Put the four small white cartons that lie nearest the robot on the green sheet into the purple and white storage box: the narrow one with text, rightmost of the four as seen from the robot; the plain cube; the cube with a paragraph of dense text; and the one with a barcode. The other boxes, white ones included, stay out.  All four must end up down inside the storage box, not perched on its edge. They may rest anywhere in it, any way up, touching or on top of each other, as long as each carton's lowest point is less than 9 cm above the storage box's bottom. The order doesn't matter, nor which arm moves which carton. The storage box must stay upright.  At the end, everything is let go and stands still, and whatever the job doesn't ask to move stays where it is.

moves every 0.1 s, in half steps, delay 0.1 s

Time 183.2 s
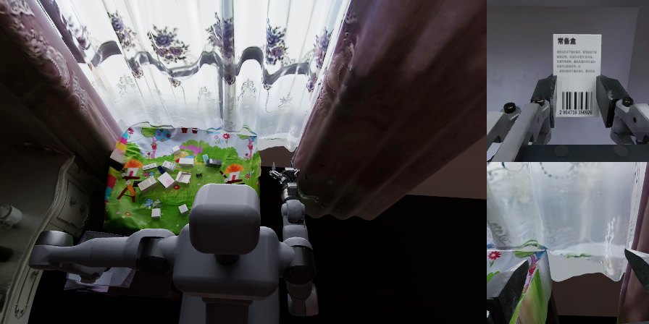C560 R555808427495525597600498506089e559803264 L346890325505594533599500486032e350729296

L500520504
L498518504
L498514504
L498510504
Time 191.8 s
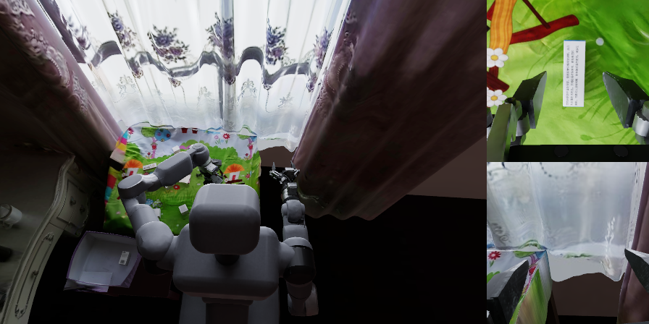C560 R555808427495525597600498506089e559803264 L470856405525594477433500426054e392761360

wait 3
L502508498
L504514499
L502524498
L500532496e509496507
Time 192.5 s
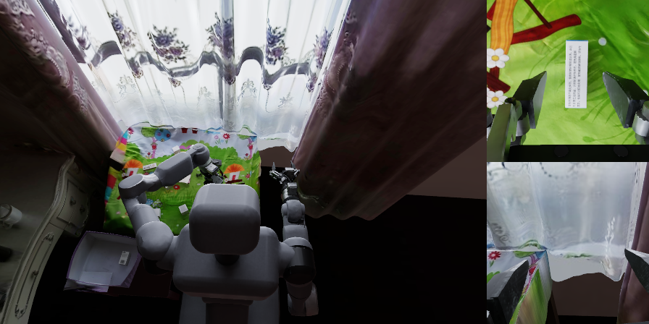C560 R555808427495525597600498506089e559803264 L471858405525594477432500426054e393761360

L499536496e509496509
L494534499
L496528500
L497526496
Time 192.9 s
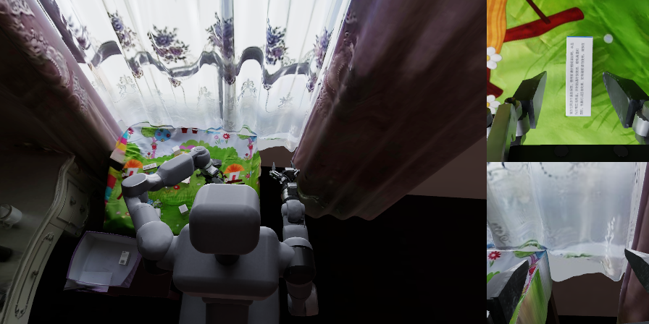C560 R555808427495525597600498506089e559803264 L471864406525594477432500426054e395761361

L499520494
L500516496
L500510498500500500460
L499506496500500500460e501494504
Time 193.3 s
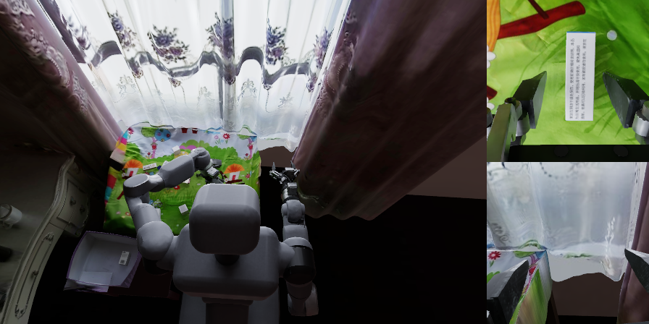C560 R555808427495525597600498506089e559803264 L471867405525594477433500426049e396762361

L499504496500500500460e500492504
L496500500500500502474
L498498500500500502484
L498500500500500500484
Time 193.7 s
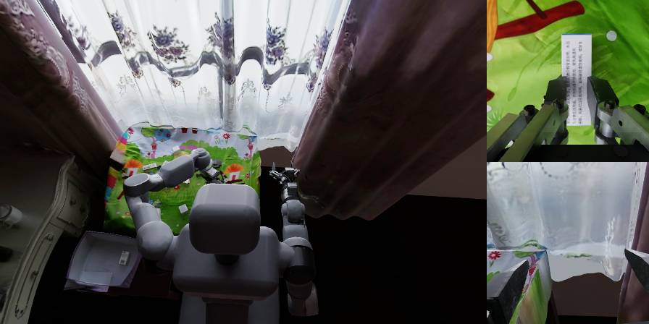C560 R555808427495525597600498506089e559803264 L471867405525594477433500426017e396761362

L500500498500500500484
L500486498
L498470498
L500450502
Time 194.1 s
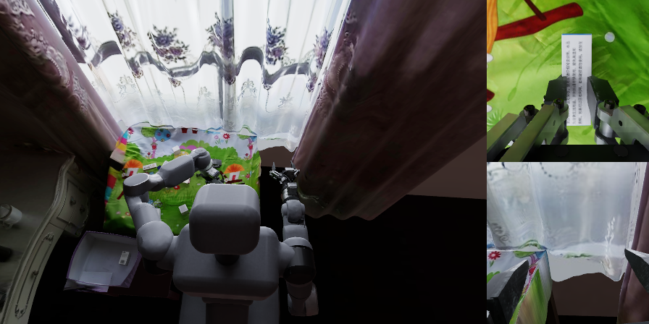C560 R555808427495525597600498506089e559803264 L471866405525594477433499426017e395760362

L502438502
L502446502
L502462500
L500482500e495482505
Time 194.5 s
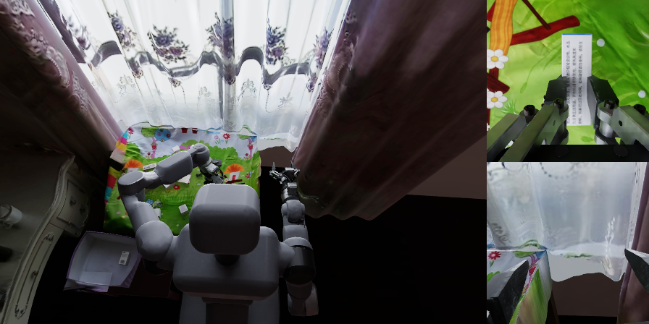C560 R555808427495525597600498506089e559803264 L471856405525594477433500426017e392757362

L500492500e497486506
L496500500
hold
hold
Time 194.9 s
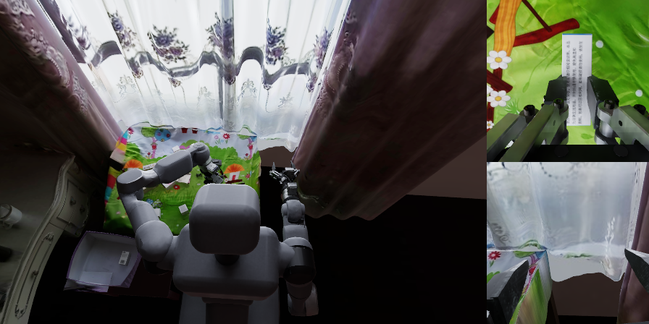C560 R555808427495525597600498506089e559803264 L471854405525594477433500426017e390754362

hold
L487494492
L475486487
L456486478500494500490
L447486471500490500490
L440492464500482500490
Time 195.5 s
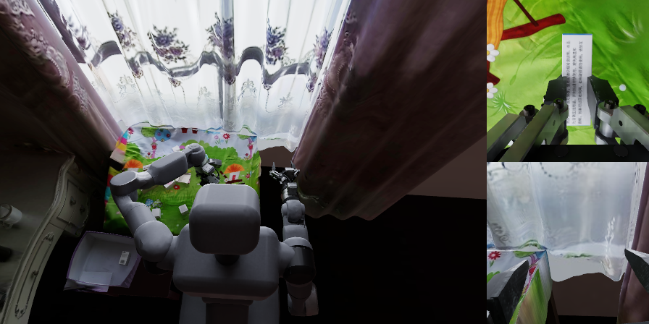C560 R555808427495525597600498506089e559803264 L465852402525594478435500424017e385753358

L443496459498478498490
L452496462498480498490e447480453
L450498466500478500490e448480449
L446498463500474500490
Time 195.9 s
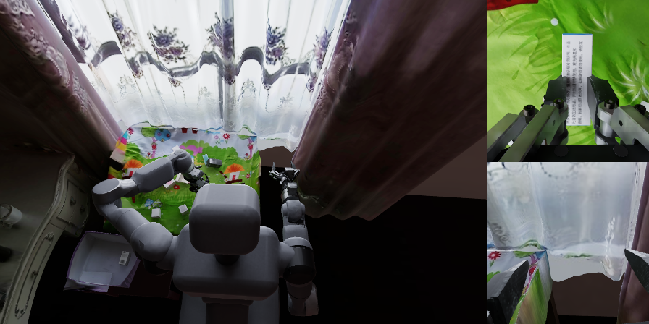C560 R555808427495525597600498506089e559803264 L452851395529594483449500414017e372749347

L450500466500476500490
L452500466500476500490
L450498464500472498490
L450500468498476500490
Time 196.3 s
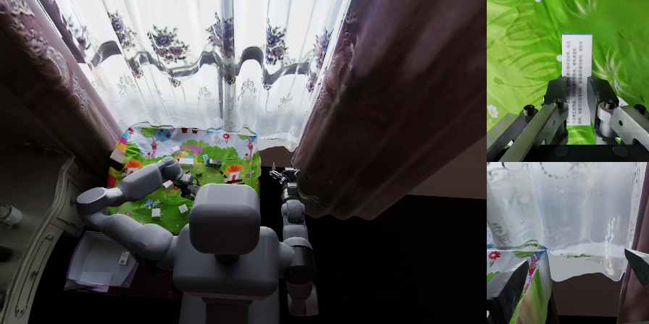C560 R555808427495525597600498506089e559803264 L442851390532594488464500407017e364745337

L452500466498476500490
L450498466500472500490
L446502465500476502490
L452500466500476500490
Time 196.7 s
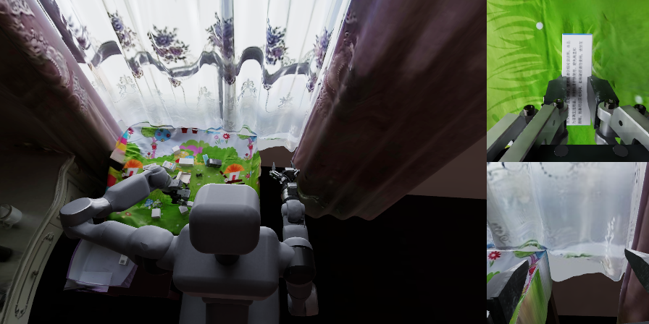C560 R555808427495525597600498506089e559803264 L431851384533594494483500401017e356740324

L448498465500472498490
L446502467498476500490
L450502466498476500490
L446500465500472500490
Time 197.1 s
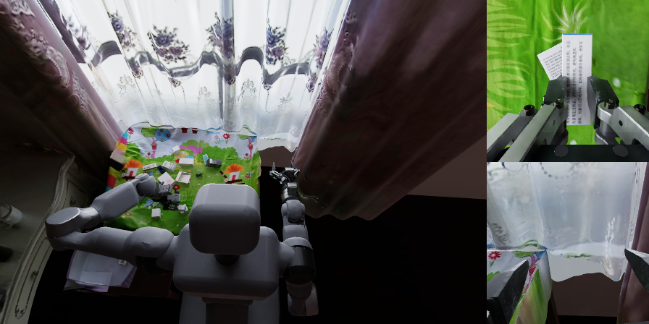C560 R555808427495525597600498506089e559803264 L421851378534594500501500400017e352733313

L444502465498476502490
L448504463498476500490
L446502465500472500490
L446504463498476502490
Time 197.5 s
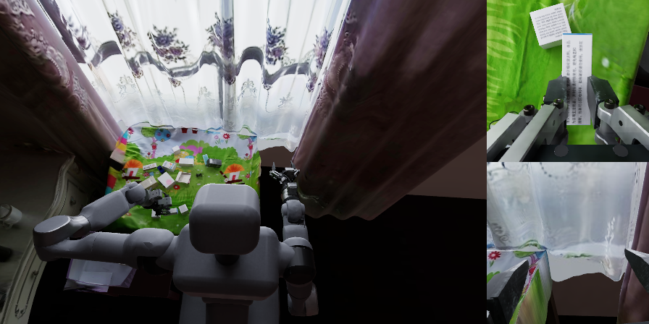C560 R555808427495525597600498506089e559803264 L410851372534594507520500402017e350726304

L450502464498476500490
L444502463500472500490
L444504465498476502490
L450502464498476500490
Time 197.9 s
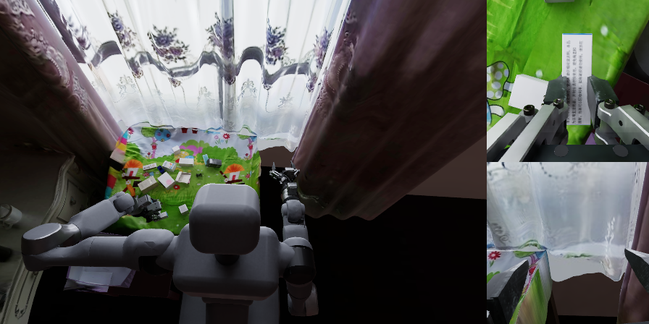C560 R555808427495525597600498506089e559803264 L398851366531594513539500408017e349718295

L444500465500472498490
L444504463498476502490
L446504465498476502490e505460489
L442502465500472500490e507456491
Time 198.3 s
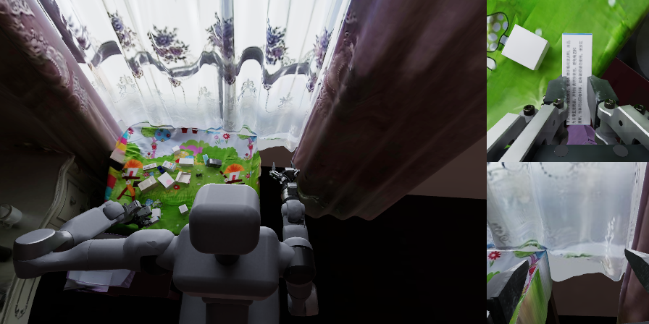C560 R555808427495525597600498506089e559803264 L388851360529594519555500416017e350711290

L442502463498476502490
L444504465498474502490
L442502467500470500490
L442504465498476500490
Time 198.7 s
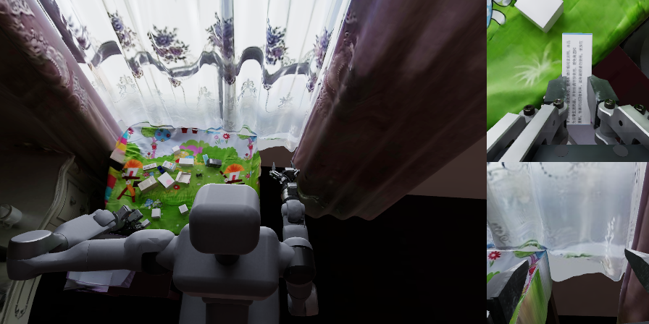C560 R555808427495525597600498506089e559803264 L376851353524594525572500431017e351704287

L442504465498476500490
L438502464500472500490
L442502465498476502490
L444502465498474502490
